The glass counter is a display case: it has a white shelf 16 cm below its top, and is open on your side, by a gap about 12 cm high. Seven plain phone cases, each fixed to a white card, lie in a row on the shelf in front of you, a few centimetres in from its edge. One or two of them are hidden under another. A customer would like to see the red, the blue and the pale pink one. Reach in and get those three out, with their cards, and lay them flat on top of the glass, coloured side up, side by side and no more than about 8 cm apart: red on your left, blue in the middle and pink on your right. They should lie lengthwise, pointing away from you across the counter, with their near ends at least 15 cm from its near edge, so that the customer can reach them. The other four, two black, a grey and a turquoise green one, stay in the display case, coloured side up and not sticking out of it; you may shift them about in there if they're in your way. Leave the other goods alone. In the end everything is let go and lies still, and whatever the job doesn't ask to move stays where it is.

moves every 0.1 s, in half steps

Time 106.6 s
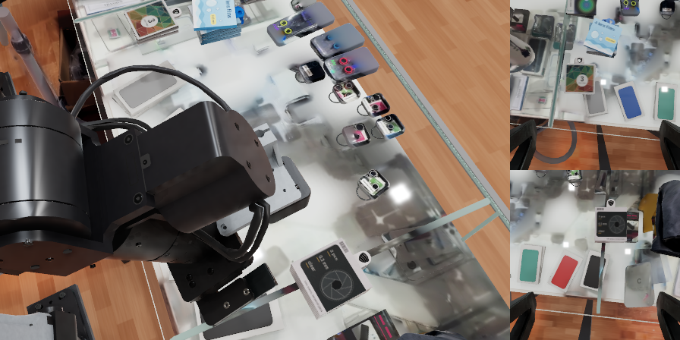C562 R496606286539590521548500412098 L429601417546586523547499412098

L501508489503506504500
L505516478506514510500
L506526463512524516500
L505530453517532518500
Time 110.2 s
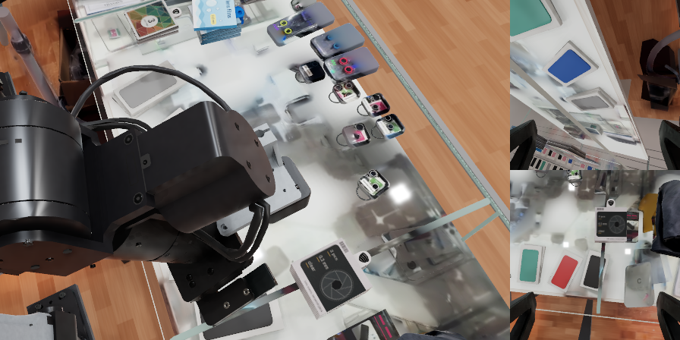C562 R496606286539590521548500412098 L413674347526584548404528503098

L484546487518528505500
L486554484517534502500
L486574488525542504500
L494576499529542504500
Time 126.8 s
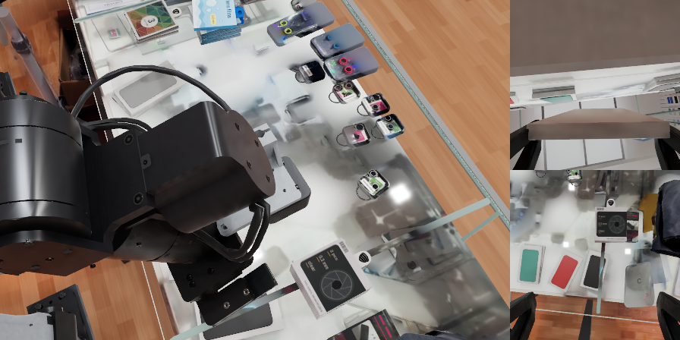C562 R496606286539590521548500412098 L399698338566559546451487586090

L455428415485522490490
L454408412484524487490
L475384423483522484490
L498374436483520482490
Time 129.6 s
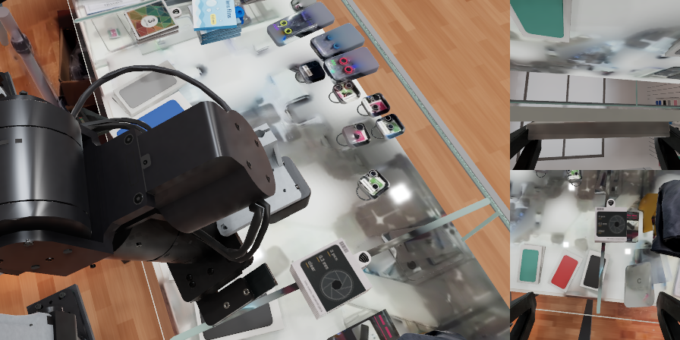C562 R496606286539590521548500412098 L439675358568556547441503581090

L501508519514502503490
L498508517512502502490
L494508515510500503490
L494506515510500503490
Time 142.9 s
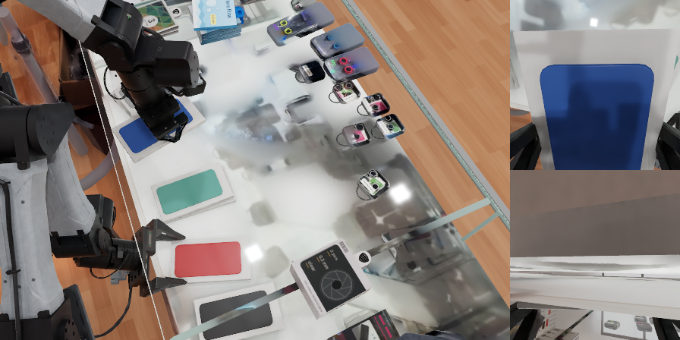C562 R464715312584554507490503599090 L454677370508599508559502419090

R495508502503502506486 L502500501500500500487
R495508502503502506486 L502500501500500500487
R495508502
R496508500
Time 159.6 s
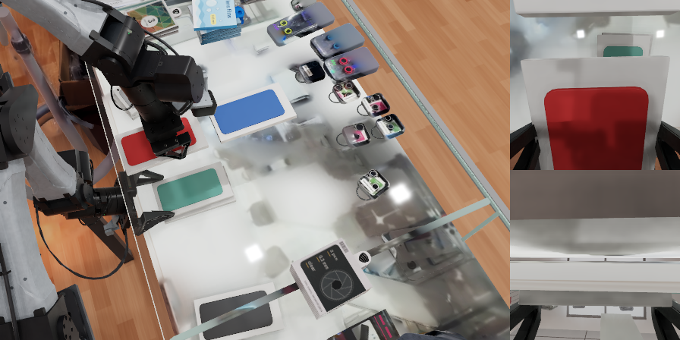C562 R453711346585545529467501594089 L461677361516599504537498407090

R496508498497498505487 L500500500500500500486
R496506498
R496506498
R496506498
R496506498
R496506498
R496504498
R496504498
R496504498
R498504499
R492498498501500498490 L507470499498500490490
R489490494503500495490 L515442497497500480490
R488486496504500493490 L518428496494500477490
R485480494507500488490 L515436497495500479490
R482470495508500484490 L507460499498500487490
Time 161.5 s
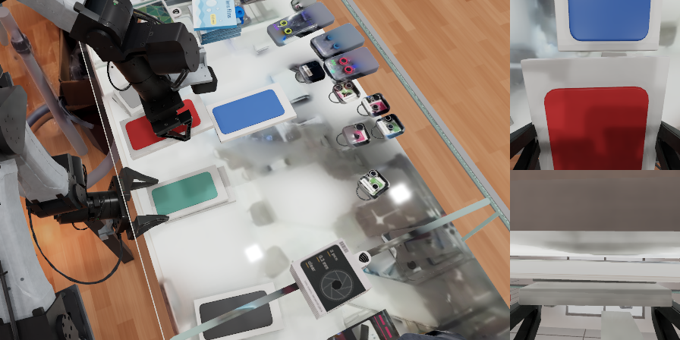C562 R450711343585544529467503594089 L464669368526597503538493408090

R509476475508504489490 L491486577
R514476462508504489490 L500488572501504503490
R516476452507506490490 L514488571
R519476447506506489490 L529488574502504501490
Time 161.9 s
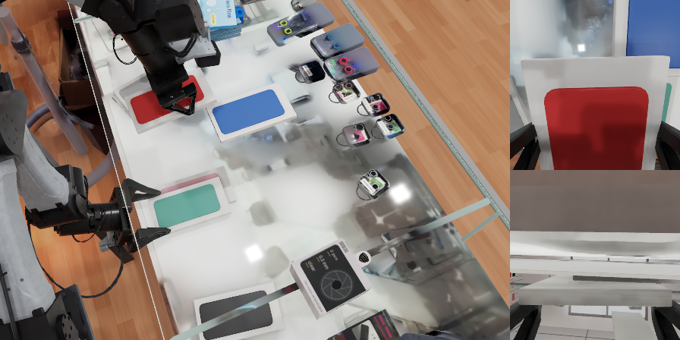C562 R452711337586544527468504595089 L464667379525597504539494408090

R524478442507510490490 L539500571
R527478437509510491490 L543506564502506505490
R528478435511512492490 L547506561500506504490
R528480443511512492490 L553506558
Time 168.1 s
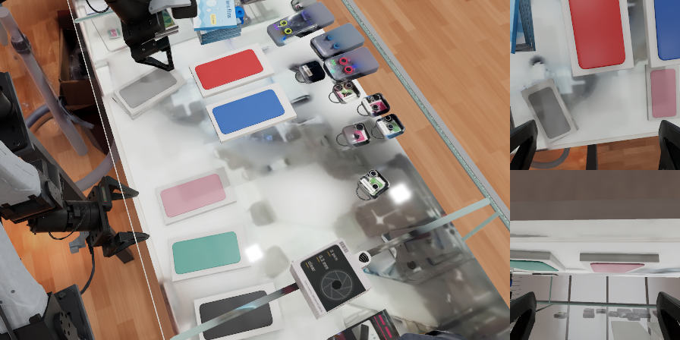C562 R442706333576560525467503594098 L456652394534594507525498403097

R486488513502496505500 L440442464505516473500
R489486512 L440444464505516473500
R489482512 L443450463507516474500
R491482513 L448454466506514476500
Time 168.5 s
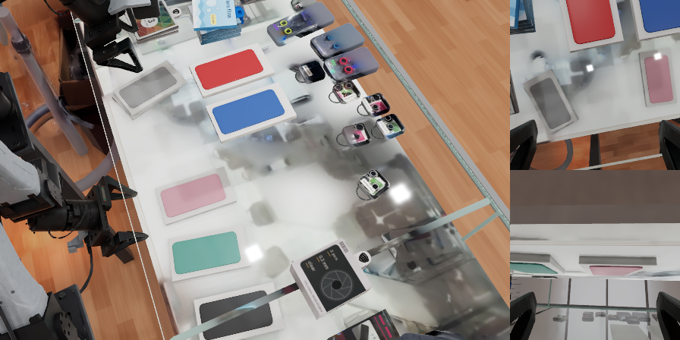C562 R441706333575561524467503594098 L445648390541591507521498402097

R493484512 L459460471504512480500
R494490508 L468466476503512481500
R496496503 L474470477503512481500
L476472478502510483500
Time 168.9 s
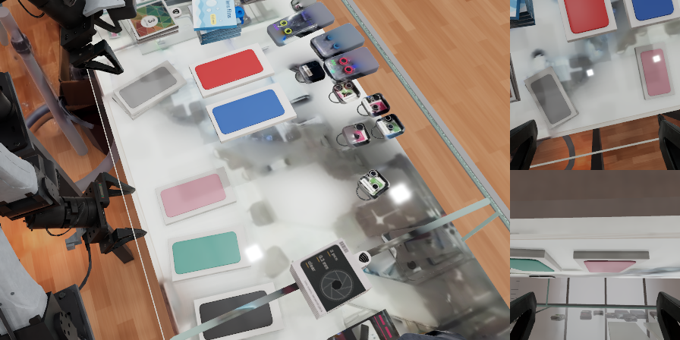C562 R440705334574562526466502594098 L437646388546588507517499401097

L479472480502510483500
L485472481501508485500
L487474482501508485500
L489474483501508485500
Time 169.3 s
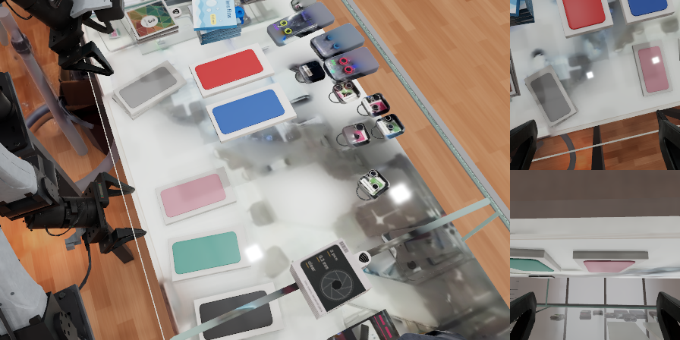C562 R440704334574562526465502594098 L434645386549587507515499401097

L486476484501508485500
L489474483502508488500
L494476486502508488500
L499476488502508488500
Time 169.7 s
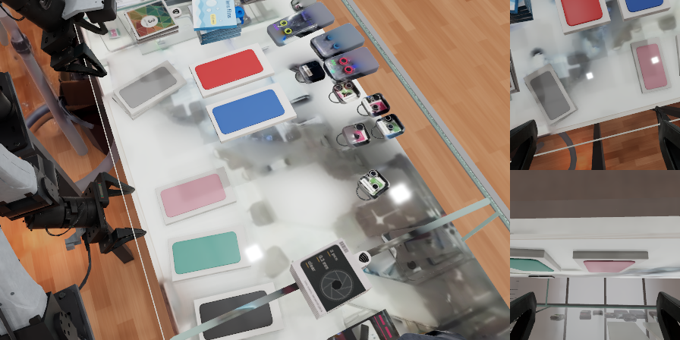C562 R440704334574562526465502594098 L432645385550587507514500401097

L503478490501506489500
L503478490499506488500
L503478490499506488500
L503478490499504488500
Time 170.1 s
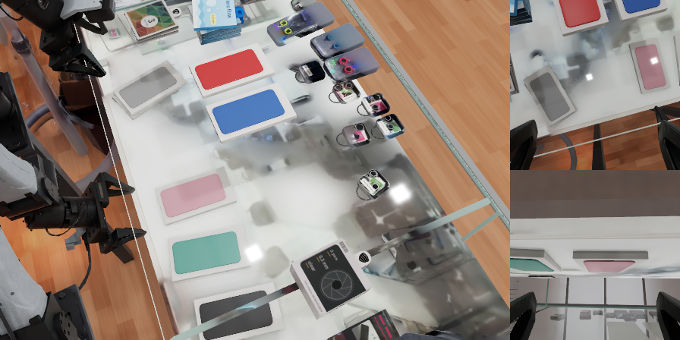C562 R440704334574562526465502594098 L432644385550586506513500401097

L504482493500504491500
L503488495501502494500
L504492497
L503494499
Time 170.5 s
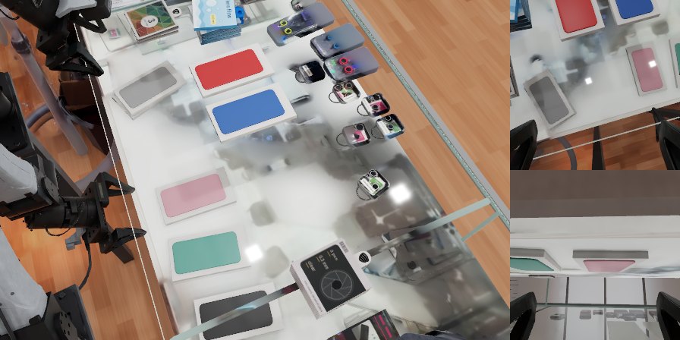C562 R440704334575561526465502594098 L432643384553584506512499401097

L503496499
L503496499
hold
hold
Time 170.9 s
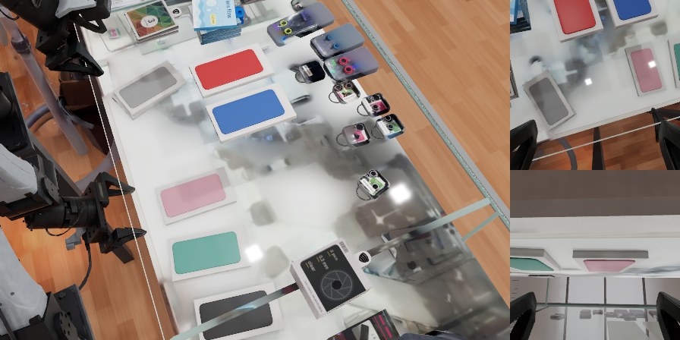C562 R440704334575561526465502594098 L432642384554584505511499401097

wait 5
R525508513504504493500
R551518527510508485500
R570528530510512478500
R584536522502514471500
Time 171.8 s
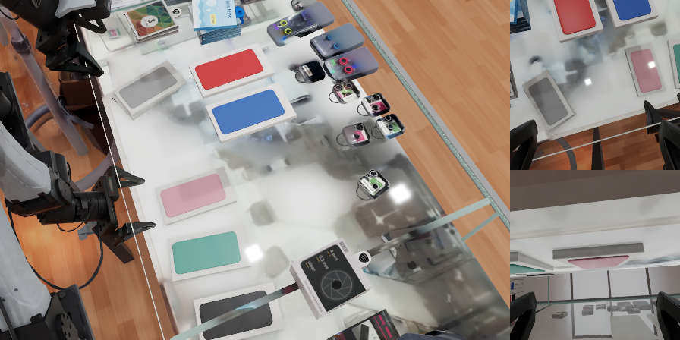C562 R445705339577556529469494595098 L432642384554584505511499401097

R579534522500512470500
R568528521498510474500
R546522507492506480500
R527516496489502487500
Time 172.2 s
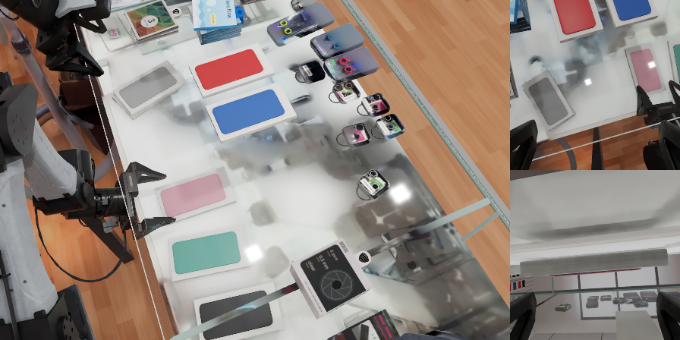C562 R455709343585546527474493596098 L432642384554584505511499401097

R514514494490502493500
R512514495494502494500
R512516495495502497500
R511518492495502497500
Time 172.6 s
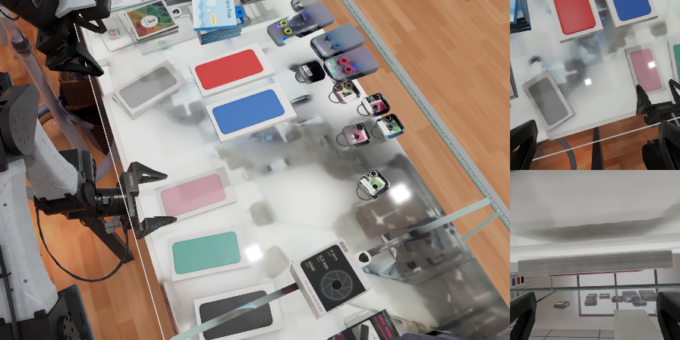C562 R455709343586544526473495596098 L432642384554584505511499401097

R510514494
R505508498
hold
R496512500508506511500
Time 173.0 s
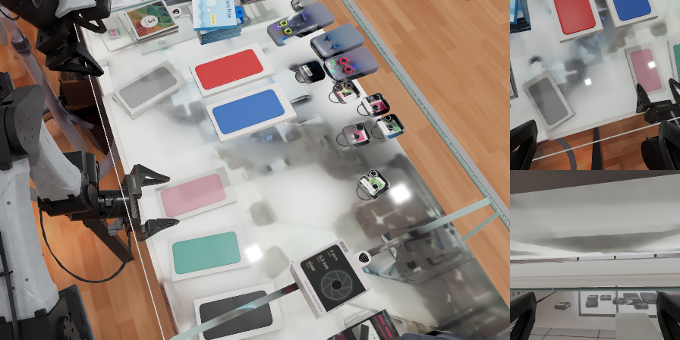C562 R456710343586544525474497596098 L432642384554584505511499401097

R489524494516510522500
R486524504514504521500
R484520509507498517500
R486516513500492513500
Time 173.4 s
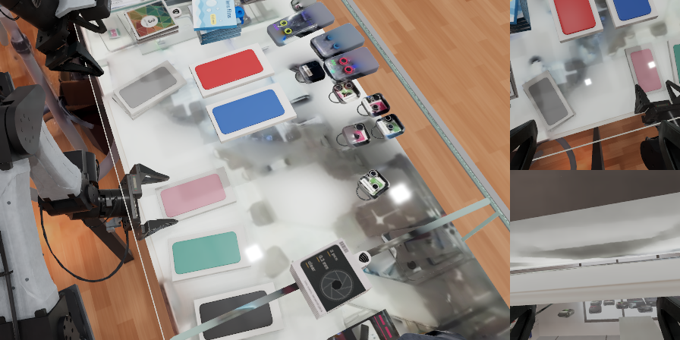C562 R455712344584548526476490596098 L432642384554584505511499401097

R487514511499492511500
R486518504488488510500
R486522497479486509500
R484524496474482511500
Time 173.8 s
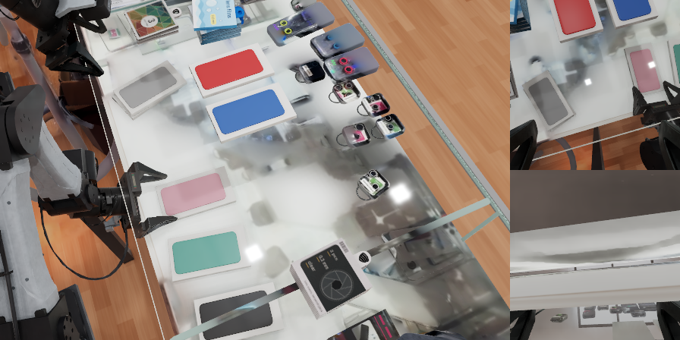C562 R454713346582550528471493596098 L432642384554584505511499401097

R482526495470480509500
R487522495477486508500
R489516494485490508500
R491512495490494506500
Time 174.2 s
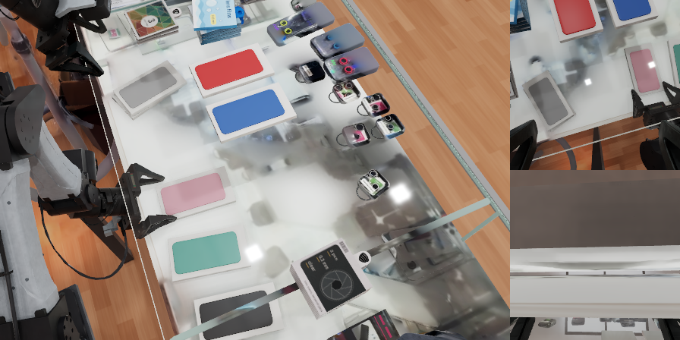C562 R453715346579554529466500594098 L432642384554584505511499401097

R493512496493496505500
R493510496494498506477
R493510496494498506477
R495508497497498505486
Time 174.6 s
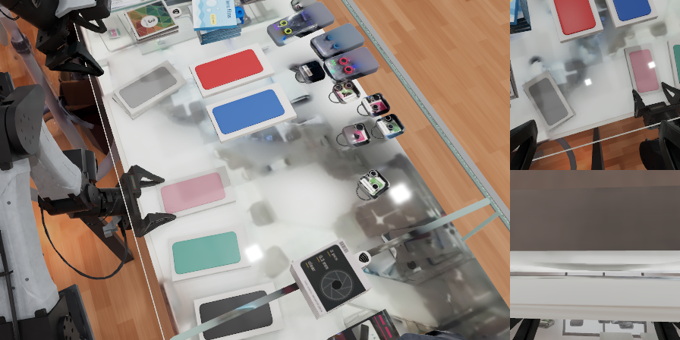C562 R453715346579554528465501594090 L432642384554584505511499401097

R495508497497498505486
R495508497497498505486
R495506497
R495506497
R496506495
R495506497
R496506495
R497506496
R497506496
R495506497
R484490492501498498490
R473474488503498495490
R450472475504500493490
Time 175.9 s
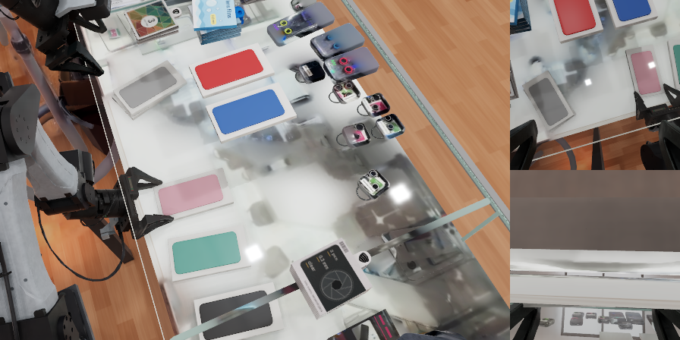C562 R451714343579555527465506593090 L432642384554584505511499401097

R434470471508502493490
R423470479516504495490
R417470490525506500490
R429472505530508503490
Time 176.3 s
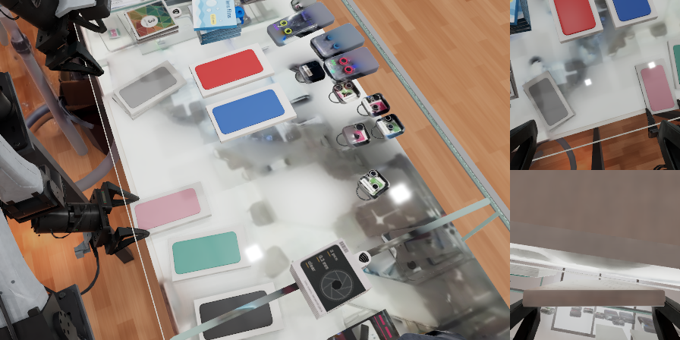C562 R439713334580555523462516591090 L432642384554584505511499401097

R426470511534508504490
R425468510532508504490
R423468509533504502490
R419466511534502504490
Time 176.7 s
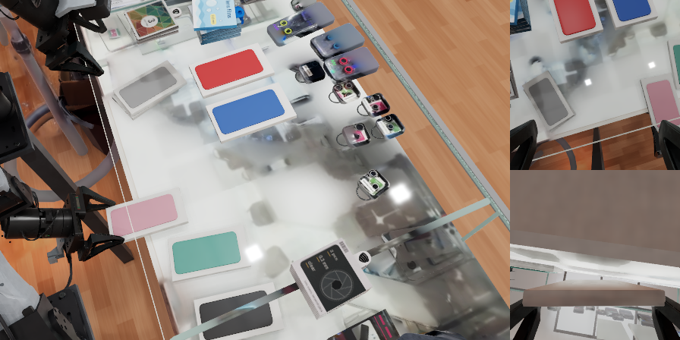C562 R429711331580556522464515592090 L432642384554584505511499401097

R419464507532502504490
R415462502528502503490
R433470514529502504490
R436468514528500506490
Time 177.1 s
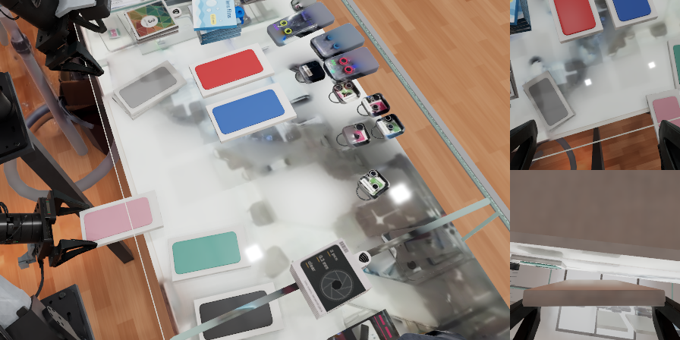C562 R416707327579556523464513592090 L432642384554584505511499401097

R434458505526498502490
R422450502523494503490
R432462513528494508490
R426440511528494508490
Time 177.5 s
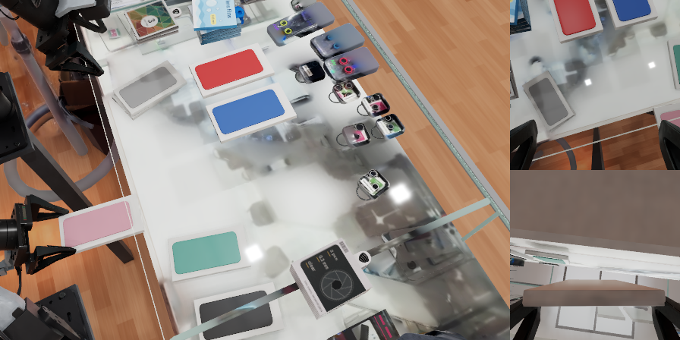C562 R408704323580555524463513592090 L432642384554584505511499401097

R416412501524492506490
R412380503528488508490
R417368510531486514490
R464362524530490512490
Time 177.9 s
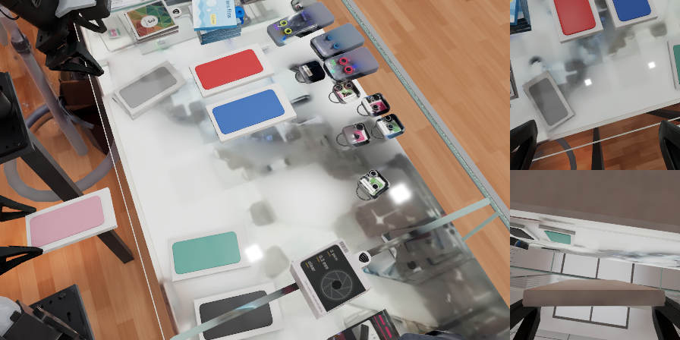C562 R399686318581552527460514591090 L432642384554584505511499401097

R502364535527490510490
R533394545524490506490
R561422551521490502490
R576440557516488495490
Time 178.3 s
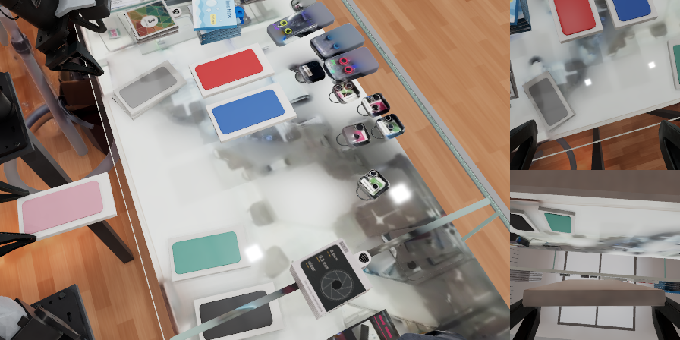C562 R405673320578556527462508592090 L432642384554584505511499401097

R551454550517486493490
R551458550515484492490
R561466551517486493490
R582462555515488492490
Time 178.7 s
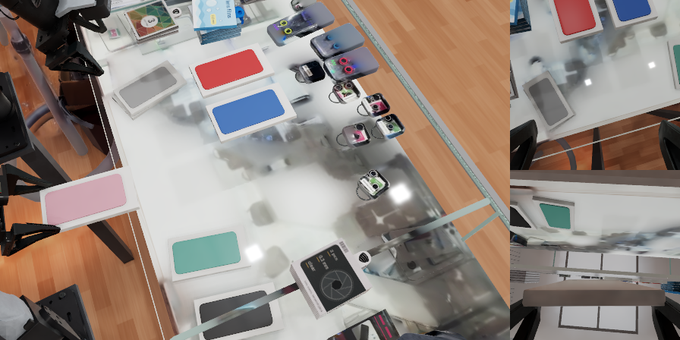C562 R413672323578557527463508592090 L432642384554584505511499401097

R561460548516486491490
R561462544515486485490
R570468542515486485490
R588468543515490485490
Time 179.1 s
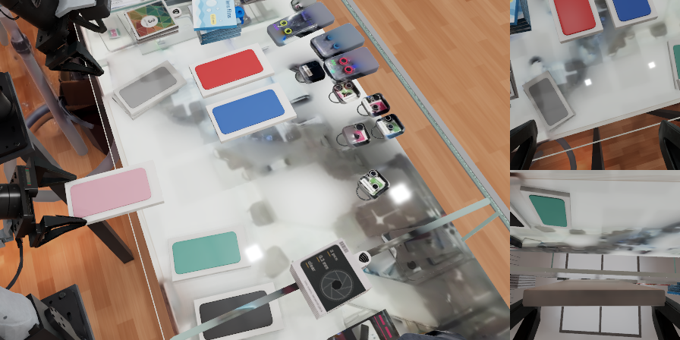C562 R425673327576559527463504593090 L432642384554584505511499401097

R569460537514488482490
R569462532511488479490
R576470531512490482490
R585470527510494481490
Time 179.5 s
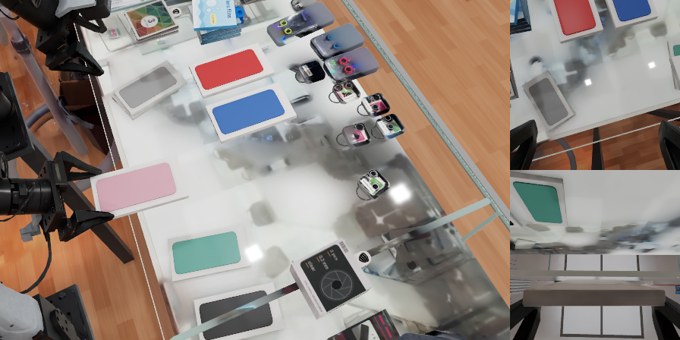C562 R435673330575560529463501593090 L432642384554584505511499401097

R579472522507494479490
R566480517504494480490
R556484514503494481490
R547484509502496483490
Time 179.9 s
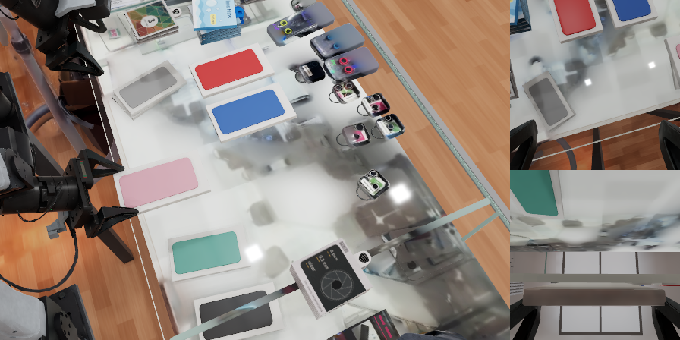C562 R444675332576558531461502592090 L432642384554584505511499401097

R535482507503498486490
R526484507504500488490
R523488508505500491490
R521492507506500492490
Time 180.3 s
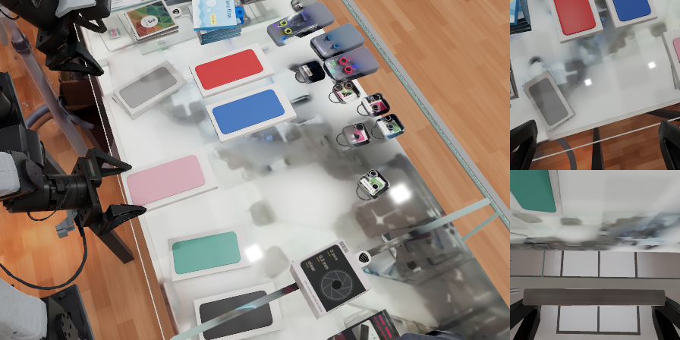C562 R447676334576557531460502592090 L432642384554584505511499401097

R522496505504500493490
R522500501501502494490
R521502500501502494490
R517502498503502495490
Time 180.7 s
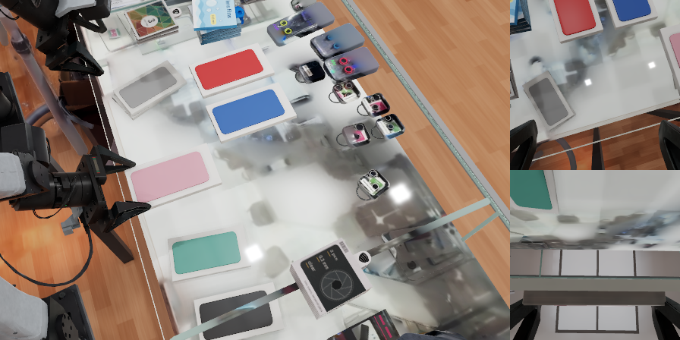C562 R448676335576557532459502591090 L432642384554584505511499401097

R514502494501502494490
R513502493502504496490
R512502490502504496490
R511502492502504496490
R511502492502504496490
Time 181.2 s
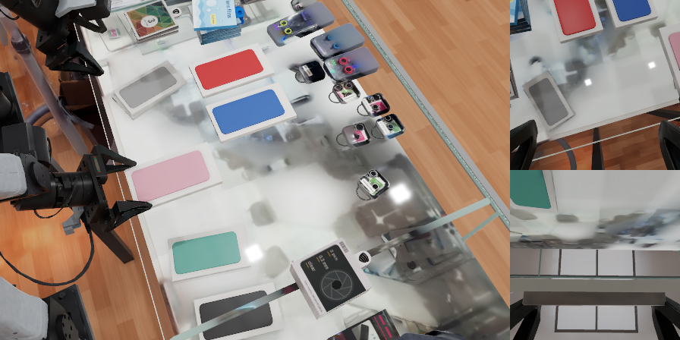C562 R449676335576557533459502591090 L432642384554584505511499401097

R511502492502504496490
R511502492
R511502492
R505502496501502498514
